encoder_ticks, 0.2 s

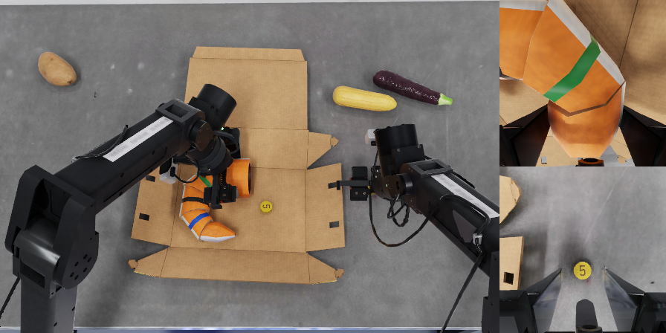R joints 12 99 57 -25 4 9, 370 -239 28, 41 1 -91, 2 -100 0, 46. L joints -29 122 96 -49 16 -120, 376 26 36, 4 -36 -93, 100 -2 5, 70. Camera -15 -15 848, 46 2 -89, 2 -100 -1
2181,3170,2694,1768,2093,2152,46,1712,3441,3135,1489,2232,684,70

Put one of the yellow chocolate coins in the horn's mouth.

2179,3176,2693,1775,2092,2149,46,1712,3441,3135,1489,2232,684,28
